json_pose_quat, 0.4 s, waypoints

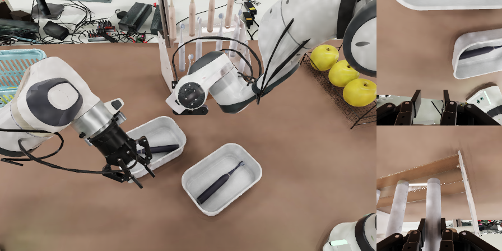R 589 -92 106, 79 -1 -61, 1 100 -1, 24. L 158 38 178, -40 -54 -74, 57 -78 26, 39. Camera -111 -69 769, 59 -1 -80, -2 -100 0
{"right": {"position": [0.589, -0.092, 0.106], "rotation": [0.440, 0.002, 0.898, -0.006], "gripper": 0.024}, "left": {"position": [0.158, 0.038, 0.178], "rotation": [0.220, 0.901, 0.245, -0.283], "gripper": 0.039}}

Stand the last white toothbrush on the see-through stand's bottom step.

{"right": {"position": [0.591, -0.086, 0.098], "rotation": [0.441, 0.000, 0.898, 0.003], "gripper": 0.000}, "left": {"position": [0.157, 0.038, 0.178]}}
